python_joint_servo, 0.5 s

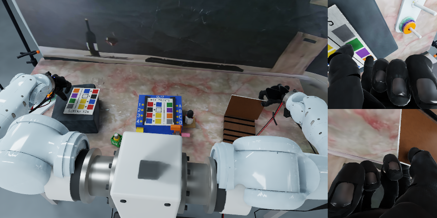R joints -64 -25 53 -66 -32 -22 -2, 525 -451 150, 12 48 -87, -98 17 -4, 2, tips -19 -135 200, 2 -147 180, -7 -127 124, 12 -123 117, 18 -112 91. L joints 94 -29 -88 -98 51 -6 -31, 466 433 161, 6 -21 -98, 97 25 0, 33, tips -12 126 211, 6 157 201, 4 121 123, 13 120 110, 28 119 94. Camera -191 -32 915, 64 2 -77, 7 -100 3
right.servo_j([-1.114, -0.434, 0.921, -1.148, -0.566, -0.379, -0.031])
right.gripper.move(0.002)
right.move_thumb(-0.019, -0.135, 0.200)
right.move_index(0.002, -0.147, 0.180)
right.move_middle(-0.007, -0.127, 0.124)
right.move_ring(0.012, -0.123, 0.117)
right.move_little(0.018, -0.112, 0.091)
left.servo_j([1.635, -0.502, -1.544, -1.715, 0.883, -0.102, -0.547])
left.gripper.move(0.033)
left.move_thumb(-0.012, 0.126, 0.211)
left.move_index(0.006, 0.157, 0.201)
left.move_middle(0.004, 0.121, 0.123)
left.move_ring(0.013, 0.120, 0.110)
left.move_little(0.028, 0.119, 0.094)

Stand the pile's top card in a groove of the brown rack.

right.servo_j([-1.099, -0.439, 0.923, -1.133, -0.559, -0.412, 0.004])
right.gripper.move(0.000)
left.gripper.move(0.036)
